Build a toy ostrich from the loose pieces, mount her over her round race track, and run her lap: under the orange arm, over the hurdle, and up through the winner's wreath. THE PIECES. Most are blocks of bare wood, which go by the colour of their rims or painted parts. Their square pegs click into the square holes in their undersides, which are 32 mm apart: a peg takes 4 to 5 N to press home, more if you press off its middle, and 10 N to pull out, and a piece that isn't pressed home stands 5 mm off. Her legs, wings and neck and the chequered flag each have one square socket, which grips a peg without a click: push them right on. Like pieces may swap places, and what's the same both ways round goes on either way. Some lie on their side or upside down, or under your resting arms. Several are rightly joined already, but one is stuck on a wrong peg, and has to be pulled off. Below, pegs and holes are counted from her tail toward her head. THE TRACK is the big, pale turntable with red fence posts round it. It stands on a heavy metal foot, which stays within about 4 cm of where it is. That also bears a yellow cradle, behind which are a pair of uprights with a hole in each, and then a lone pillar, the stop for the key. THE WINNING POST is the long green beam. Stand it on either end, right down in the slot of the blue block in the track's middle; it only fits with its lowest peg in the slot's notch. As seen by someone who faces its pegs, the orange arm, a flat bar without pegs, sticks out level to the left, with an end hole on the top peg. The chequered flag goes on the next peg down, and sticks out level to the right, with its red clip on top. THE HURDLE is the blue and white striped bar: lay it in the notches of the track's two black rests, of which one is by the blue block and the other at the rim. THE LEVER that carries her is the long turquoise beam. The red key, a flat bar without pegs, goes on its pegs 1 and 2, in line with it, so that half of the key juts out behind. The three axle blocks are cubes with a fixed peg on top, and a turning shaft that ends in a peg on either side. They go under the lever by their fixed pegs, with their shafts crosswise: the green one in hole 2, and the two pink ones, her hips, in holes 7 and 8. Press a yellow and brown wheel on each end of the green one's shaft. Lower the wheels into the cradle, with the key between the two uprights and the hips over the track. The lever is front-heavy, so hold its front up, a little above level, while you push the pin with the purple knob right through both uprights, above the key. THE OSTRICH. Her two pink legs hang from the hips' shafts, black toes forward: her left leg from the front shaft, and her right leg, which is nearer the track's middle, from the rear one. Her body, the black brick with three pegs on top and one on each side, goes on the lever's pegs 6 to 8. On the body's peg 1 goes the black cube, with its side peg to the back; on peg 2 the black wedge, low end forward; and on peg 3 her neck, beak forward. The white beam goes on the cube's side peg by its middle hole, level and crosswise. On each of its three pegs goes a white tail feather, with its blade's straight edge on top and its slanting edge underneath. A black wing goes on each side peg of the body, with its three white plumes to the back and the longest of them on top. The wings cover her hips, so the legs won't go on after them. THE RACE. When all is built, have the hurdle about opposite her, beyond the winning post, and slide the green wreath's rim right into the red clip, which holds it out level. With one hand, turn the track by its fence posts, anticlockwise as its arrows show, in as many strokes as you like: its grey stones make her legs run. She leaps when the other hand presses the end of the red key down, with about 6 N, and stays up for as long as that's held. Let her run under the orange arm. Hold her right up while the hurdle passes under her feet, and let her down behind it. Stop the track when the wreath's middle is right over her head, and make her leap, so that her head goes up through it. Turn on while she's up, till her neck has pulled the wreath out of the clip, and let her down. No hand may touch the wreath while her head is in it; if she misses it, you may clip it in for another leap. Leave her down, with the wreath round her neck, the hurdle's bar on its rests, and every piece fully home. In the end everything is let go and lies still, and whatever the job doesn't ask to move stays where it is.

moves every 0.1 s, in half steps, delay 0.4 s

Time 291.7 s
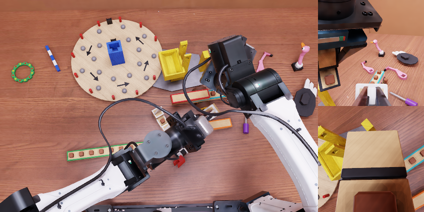C571 R543658332500584554591523465031 L539660305580514558556518419006

R504526483490478480490 L485634512471494515496
R504528482489476476490 L490630512472494511496
R506532481488472475490 L493646515468494512496
R505536479486466469490 L496650517466494511496
R509538478485460465490 L499640520469492508496
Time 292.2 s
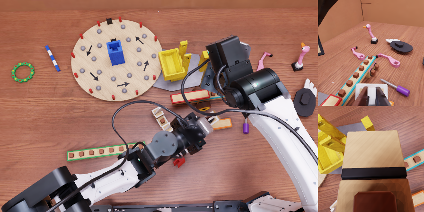C571 R543659331502585553596512477031 L543672306581516556555509417005

R510542475483456461490 L500606517474494504496
R510544475483456460490 L502574516479494501496
R510544475481454460490 L497546514485494501496
R512546474481454460490 L490540514489494504496
R512544474479454461490 L485546512488494509496
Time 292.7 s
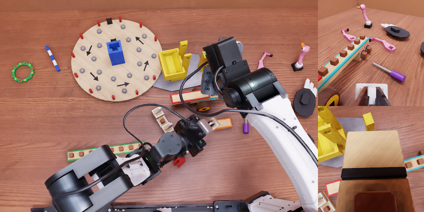C571 R544660331505585552600496497031 L546692307582523553555497416005

R511544472478452459490 L485546510491494510496
R510542475479452461490 L483546513492494512496
R512542474479452461490 L483546513492492512496
R513542472479452461490 L483546513492492512496
R513544472477452462490 L482546513492492512496
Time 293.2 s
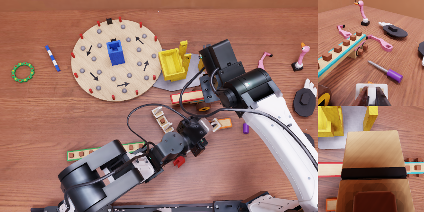C571 R545663329510587549594475525031 L548692308583521551554493416005

R514544474477452462490 L482546513492492512496
R514544475475454462490 L482546513492492512496
R520542480474454460490 L482546513492492512496
R525542482474456460490 L482546513492492512496
R535536491474456460490 L482546513492492512496
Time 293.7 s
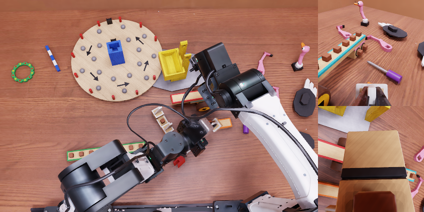C571 R547666328516587546573458554031 L548692308583521551554493416006

R544532496473458461490 L483542513493492509496
R554530507470460460490 L485528510494494507496
R560524518470462460490 L489514506497496503496
R564516527471462462490 L491508505
R566514528469462463490 L493508505
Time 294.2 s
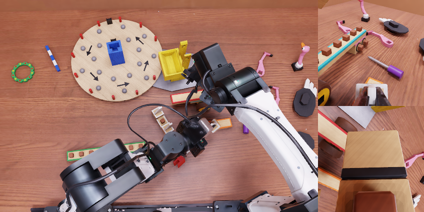C571 R550669328522588542548452574031 L547696308582525551554492416005

R570516527465462464490 L493508505
R570518527464462467490 L493508505
R567518526461462470490 L493508505
R565518525459462471490 L493508505
R565522525458462473490 L493508503
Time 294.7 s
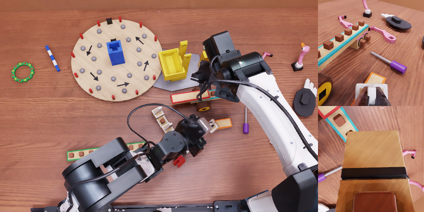C571 R562673335535588533520459589031 L547697308582526551555492417005

R567526524458460473490 L494508502
R558536517463468480490 L494508502
R546542508467474487490 L494506502
R533544503471482492490 L494506502
R525534499479488495490 L496504501
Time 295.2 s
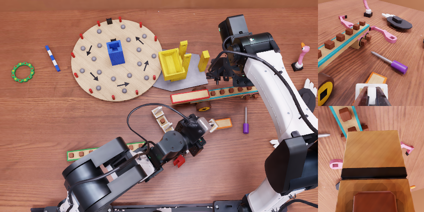C571 R574676344544587523494477597031 L547697308582526552555492417005

R516530496486492497490 L496504500
R512528493489496500490 L496504500
R510532488489500500490 L496504500
R510538481487502500490 L496504500
R509540479487502500490 L496504500
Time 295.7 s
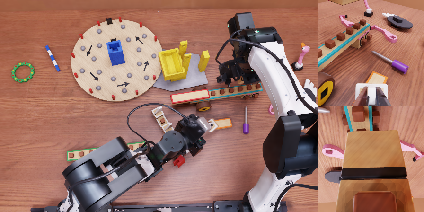C571 R581682346547587515482493598031 L547697309581526552555492417005

R508544476485502501490 L496504500
R509546473485502501490 L496504500
R507542474485502501490 L497504499
R505536474485502501490 L497504499
R504530477487502500490 L497504499
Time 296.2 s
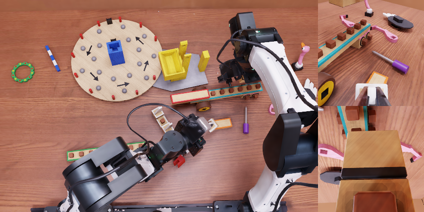C571 R582684347547587516481492598031 L546697309581526552556492417005

R504528477488502502490 L497504499
R504528477488502502490 L497504499
R504528477488502502490 L497504499
R504528477488502502490 L497504499
R504528477488502502490 L497504499
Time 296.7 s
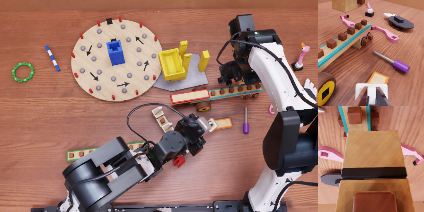C571 R582686347547587514481494598031 L546697309581526553556492418005

R504528477488502502490 L497504499
R503524480490502502490 L497504497
R499516485493502503490 L499504496
R497508493 L499504496
R498504494
R499504496
R499504496
R499504496
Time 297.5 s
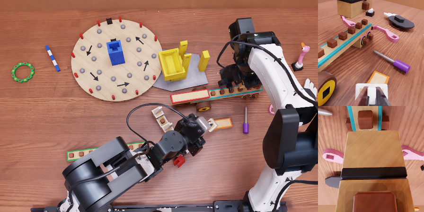C571 R583688345547587511482497598031 L546697309581526553556492418005

R499504496
R499502496
R499502496
R499502496
R499502496
R499502496
R499502496
R500508496
R502514493499500498490
R504518494
R505516496499498498490
R504510500
